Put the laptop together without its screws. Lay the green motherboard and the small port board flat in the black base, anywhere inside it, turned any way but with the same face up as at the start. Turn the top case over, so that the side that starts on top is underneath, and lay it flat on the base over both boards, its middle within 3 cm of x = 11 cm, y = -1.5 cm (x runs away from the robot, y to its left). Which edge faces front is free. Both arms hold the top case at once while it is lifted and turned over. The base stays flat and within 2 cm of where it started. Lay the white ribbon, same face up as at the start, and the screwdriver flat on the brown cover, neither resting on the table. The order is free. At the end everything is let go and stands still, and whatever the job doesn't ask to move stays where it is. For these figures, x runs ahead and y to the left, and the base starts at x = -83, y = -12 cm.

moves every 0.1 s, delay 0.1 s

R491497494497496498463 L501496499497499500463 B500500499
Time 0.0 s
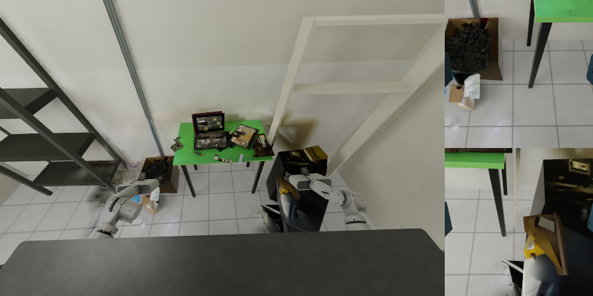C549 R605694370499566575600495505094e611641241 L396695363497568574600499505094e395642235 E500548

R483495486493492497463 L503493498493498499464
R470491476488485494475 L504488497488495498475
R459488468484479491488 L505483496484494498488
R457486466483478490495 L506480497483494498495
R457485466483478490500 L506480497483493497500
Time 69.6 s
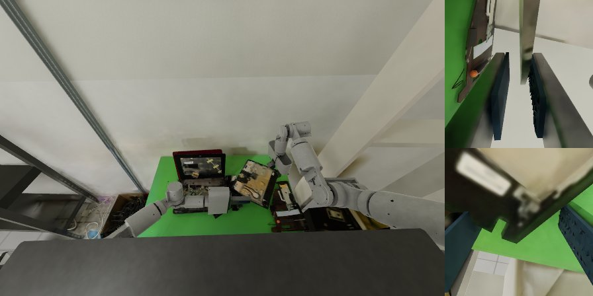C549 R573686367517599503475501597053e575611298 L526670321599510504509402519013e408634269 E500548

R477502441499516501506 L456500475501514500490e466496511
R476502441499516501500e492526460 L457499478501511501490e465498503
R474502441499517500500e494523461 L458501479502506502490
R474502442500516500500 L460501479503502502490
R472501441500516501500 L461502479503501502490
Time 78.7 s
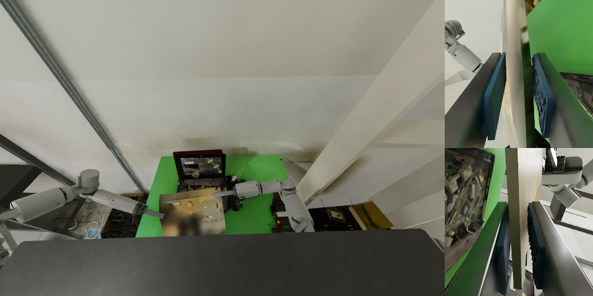C548 R488668325402521492482405476011e563628267 L434670303593529478477594526018e341605271 E500548

R508521529494502487500e515494525 L506517530496499509505
R507520526496502487505e515494521 L505517527498498509500
R508519524498502488500 L505518524500499509505
R506517519499501490505 L503517520501499508500e516504511
R505515516500501491500 L502515516501499507505e512505507
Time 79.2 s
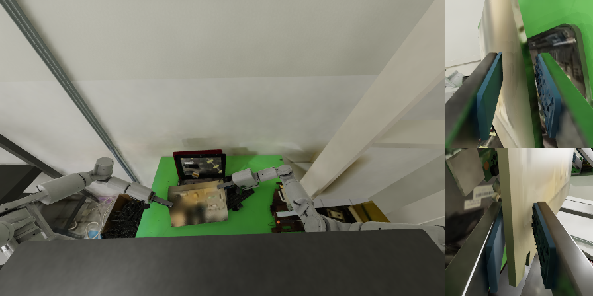C548 R491679339410542494459410484017e568624279 L436679318588542478462590521022e351605283 E500548

R503512511500501493505 L501513511501500506500
R502510507500501494500 L501511508501500505500
R502507504499501496500 L500508505501499503500
R501504502499500498505 L499506502500499502500
R500502501 L499504501499500502505
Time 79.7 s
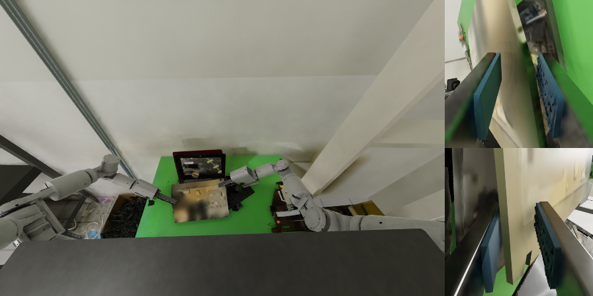C548 R493685344415552496449416484020e568622283 L437685322585550480455586522024e355606285 E500548

L499502501
hold
hold
hold
hold
R499498499500500500514 L501499499500500500514
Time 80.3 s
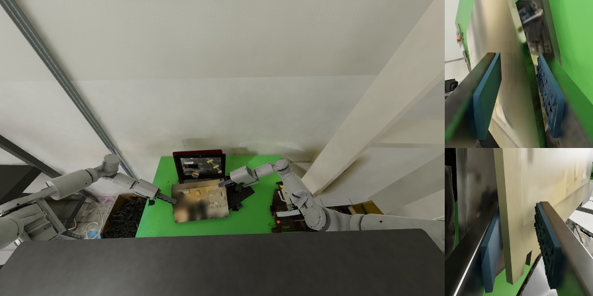C548 R493685344415553495448416484020e568621284 L437685323584550480454586522024e355606286 E500548

R498497499500500500505 L502497499500500500506
R500496500501500500504 L499497500500499500505
R503497500 L497497500
R506499500 L495499501
R508500500 L493499502
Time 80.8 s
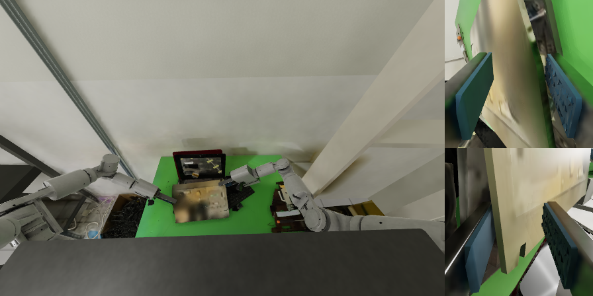C548 R494684344416554496448416485030e569622283 L437684323584551480454586523036e354605285 E500548

R511500501 L491499503
R514501501 L489499504
R509497499 L493496501
R504494497 L497493498
R500486488503498500500 L498487489502502500500
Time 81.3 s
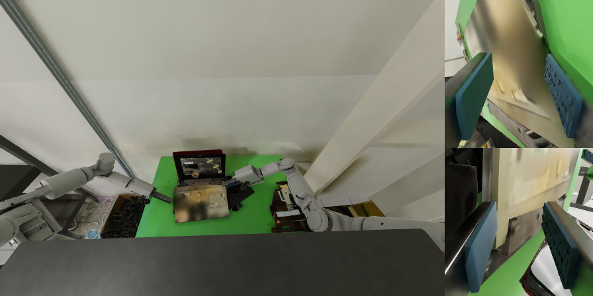C548 R499683344416554496447416485030e570624281 L432683323584551481454586523036e352604284 E500548

R496479479506496500500 L498480480504503499500
R490477469509494501500 L499477470508505498500e467491472
R486476463512492501500 L500476463511507497500
R487482470509494500500 L500483471508505498500
R491488481506496500500 L500490481505502499500
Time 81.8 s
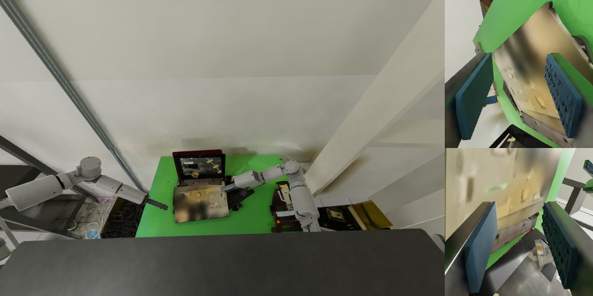C548 R497673332416554496449419471030e567629268 L433672311584551480459583537036e339599274 E500548

R496495491503498500500 L499495491
R499499497 L499499498
hold
hold
hold
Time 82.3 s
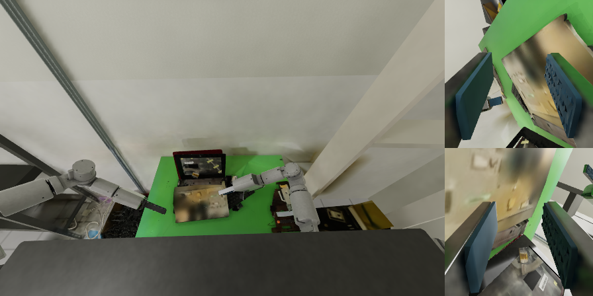C548 R495670327416554496450421465030e565631263 L433669306584551480461582542036e335597270 E500548

hold
hold
hold
hold
hold
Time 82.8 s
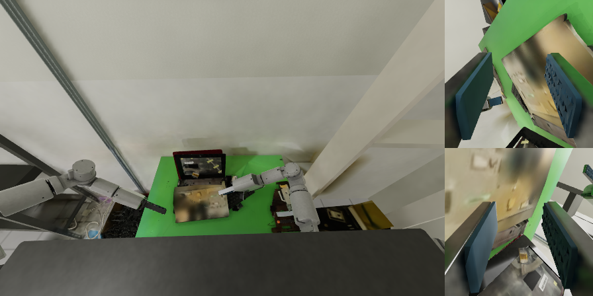C548 R494670327416554496450420465030e565631263 L433669306584551480461582542036e335597270 E500548

hold
hold
hold
hold
hold
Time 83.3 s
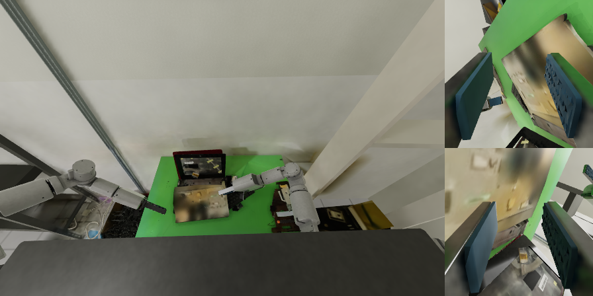C548 R494670327416554496451420465030e565631263 L433669306584551480461582542036e335597270 E500548

done
